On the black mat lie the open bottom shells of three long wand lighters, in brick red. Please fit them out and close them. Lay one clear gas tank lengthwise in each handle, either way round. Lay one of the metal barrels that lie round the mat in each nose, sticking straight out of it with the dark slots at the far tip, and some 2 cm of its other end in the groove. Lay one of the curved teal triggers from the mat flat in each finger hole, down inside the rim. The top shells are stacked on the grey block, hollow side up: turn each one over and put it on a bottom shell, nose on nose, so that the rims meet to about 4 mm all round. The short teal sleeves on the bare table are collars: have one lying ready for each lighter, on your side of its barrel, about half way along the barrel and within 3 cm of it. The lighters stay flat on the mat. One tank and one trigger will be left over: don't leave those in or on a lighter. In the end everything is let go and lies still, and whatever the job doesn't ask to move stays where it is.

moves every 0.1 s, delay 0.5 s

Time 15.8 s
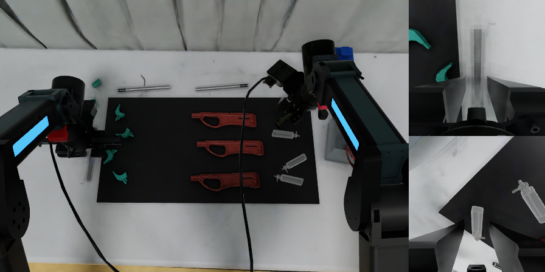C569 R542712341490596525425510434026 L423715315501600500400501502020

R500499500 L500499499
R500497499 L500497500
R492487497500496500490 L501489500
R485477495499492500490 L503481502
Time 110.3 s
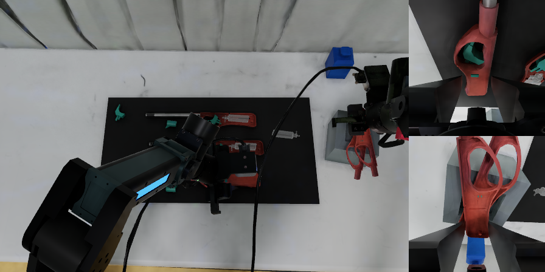C569 R571691321499594534400500497030 L506712298557582500498501600038

R496482498 L497481501
R479475493506507503490 L486469502486491497508
R463471489512515506490 L475461502472482494508
R450475487517522513490 L467462501461475492505
R447479488521526518490 L467467498456474492500
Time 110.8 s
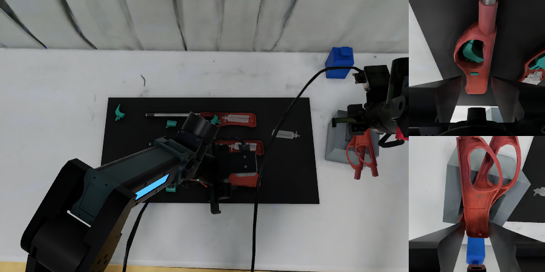C569 R571691321499594534400500497030 L506711298558582501498501600038

R447483489521527524490 L468471495453473492500
R446483491522527527490 L467473494452473492500
R446484491520525532490 L467473495453473491500
R445484491519523535490 L468473496454473491500
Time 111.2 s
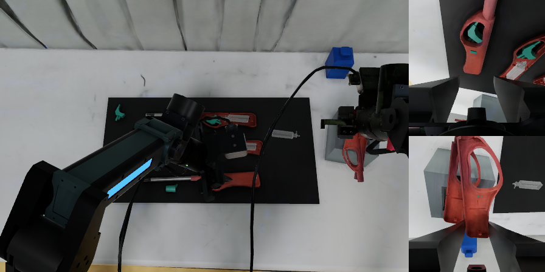C569 R560684316498591541400495507030 L501698301562578493484521596045

R444483491516520538490 L469473497454473491500
R444483491514518541490 L470473497454473491500
R443483490511515544490 L475475496457475491500
R443484490509513546490 L480477495461477492500
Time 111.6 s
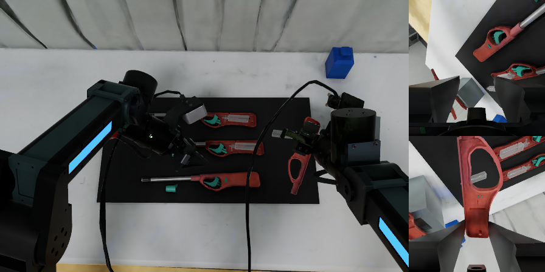C569 R534681308487575565416457532030 L486686303577559477459574553045

R442485490505510548490 L491485493473485495500
R442485490503508550490 L499489494485492497500
R446485493500505546490 L502494496494497498500
R451486495499503542490 L501497498497499499500
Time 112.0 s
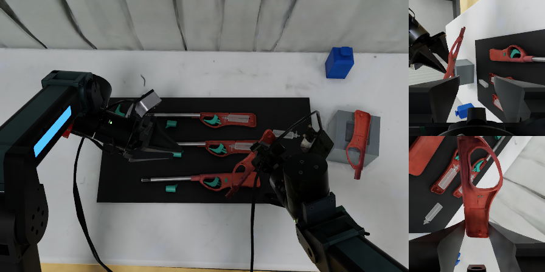C569 R513679302471557577448423537030 L474679304589540479459591498045

R466487501499502529490 L500498499
R481489504500502517490 L500498499
R494492505501502507490 L500498499
R499496502500502503490 L500499499
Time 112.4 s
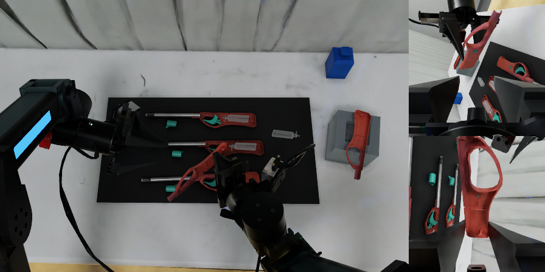C569 R487677296451530582508408539030 L471674302595529485468587463045

R501497502 L500499499
R502498502
R502498501
R502498501
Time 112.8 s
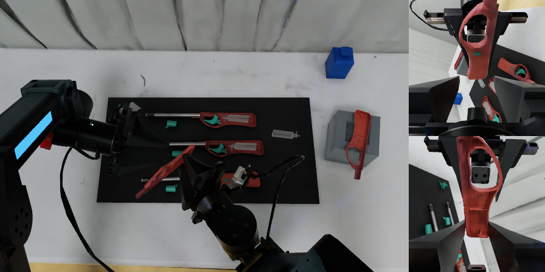C569 R477675296445518582531414540030 L471674302595529485468587463045

R502499501
R501498501
hold
L504500495501500501500
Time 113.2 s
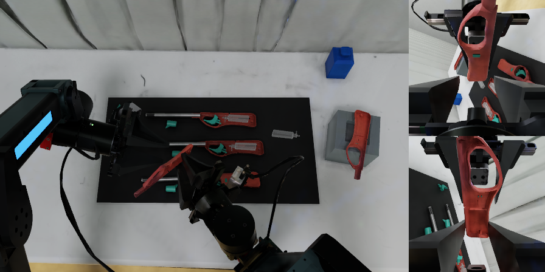C569 R476674297446517582533414540030 L471674301595528485468587462045

L508500490
L510501490502499501500
L510502492
L507501496
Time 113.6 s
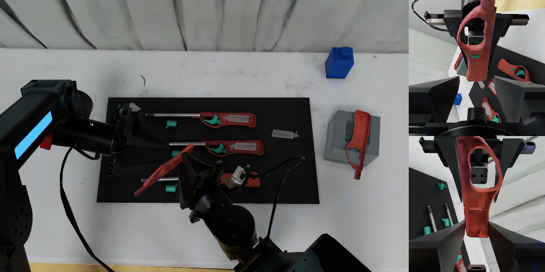C569 R477674297446517583533414539030 L471674301595528485468587462045

L504501499
hold
hold
hold
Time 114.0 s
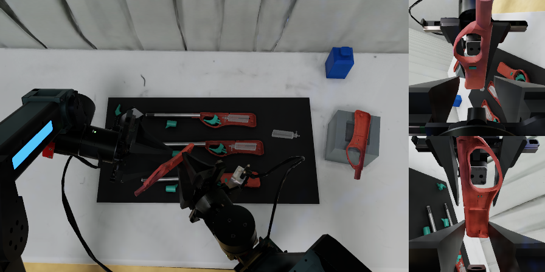C569 R477674297446517583533414539030 L473674298595529486468587463045

hold
L501500500500500500473
L501500500500500500473
L500500500500500500485
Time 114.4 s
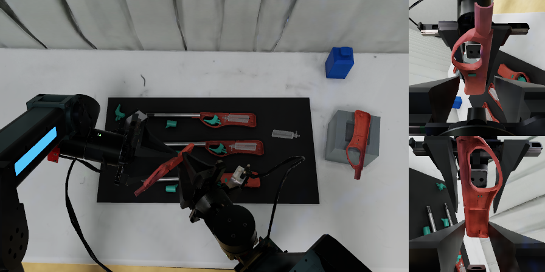C569 R477674297446517583533414539030 L475674297595530486468587463045

L500501500500500500490
L500501500500500500490
L500501500500500500490
hold
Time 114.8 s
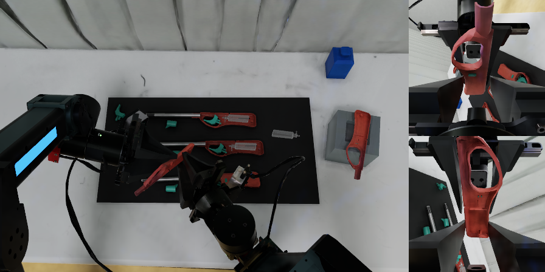C569 R477674297446517583533414540030 L475674297595529486468587463032

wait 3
R500500500501500500517
R500500500501500500517
R500500500500500500512
R500503499
R500503499
R500502499
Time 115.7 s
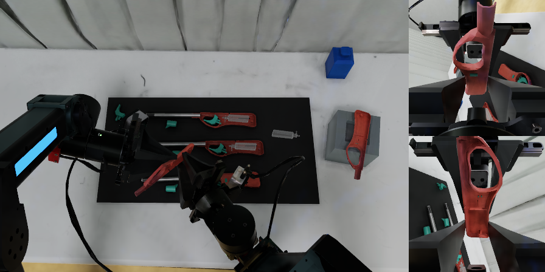C569 R477674297447517583533414539034 L475674297595529487468587463029

R499502499
R501501498 L498500501
R502501497 L497500502
R509500494 L492501508
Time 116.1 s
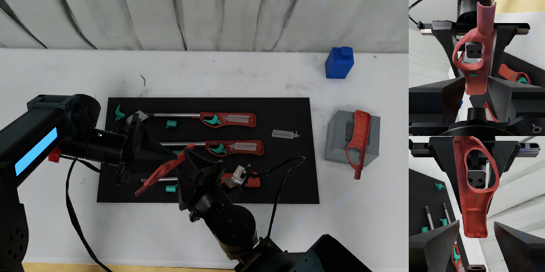C569 R477673297447516583534414539046 L475674297595529487468587463029

R515498492 L488502514501501501490
R533497496502501489500 L497511519516510505490
R548497500503502477500 L509518521532519509490
R557501507502503464500 L521523519541525510490
R558507510499502457500 L526524516543527510490
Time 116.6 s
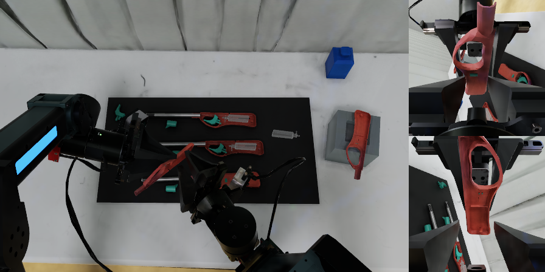C569 R478675296447518583533414540046 L475674298595529486468587463029

R559511512495499453500 L528526515543528509490
R560512514492497452500 L530527516543528509490
R564512516488492452500 L532529517543528508490
R568512518484490453500 L533529518543528508490
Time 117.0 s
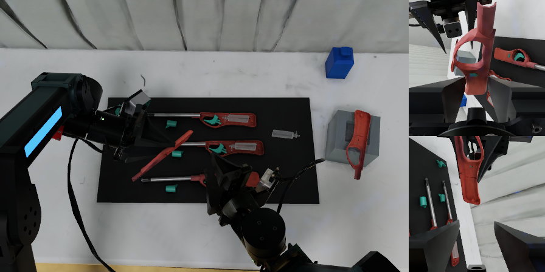C569 R493674296454525585518409537046 L475678306590540482458590492029

R570512518479486455500 L534530519543529507490
R571513518476483458500 L535531519543530507490
R573515518472479463500 L533532518539527507490
R573516519470476468500 L532531517536525507490
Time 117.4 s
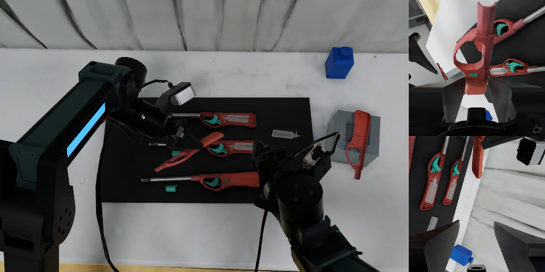C569 R519676303479554581461419543046 L490688311574563479459568561029

R563516516472476476500 L520524514524516504490
R554518512474478483500 L511518510514509502490
R533516505482485491500 L503508507506503500490
R518514500489491495500 L501503504
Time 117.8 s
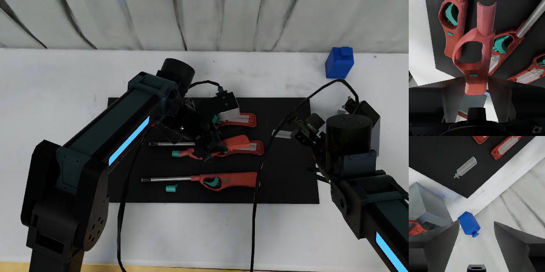C569 R548679313501579561421464549046 L504700314561578490486524596029

R505507499495495498500 L502500502
R501502501 L501500502
L501500502
L501500502
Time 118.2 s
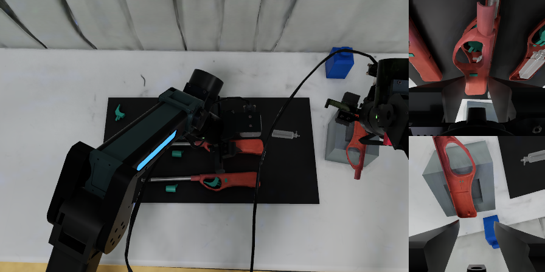C569 R569684320509592538406495535046 L509708316557582497501502600029

hold
hold
hold
hold
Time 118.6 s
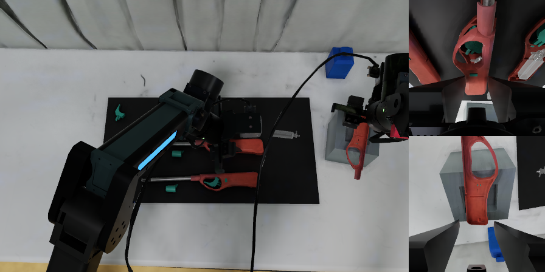C569 R571687319510594532404500529046 L509708317557582498502501600029

hold
R499506500 L501502500
R499513500 L501506500501500498490
R500516500 L501508500
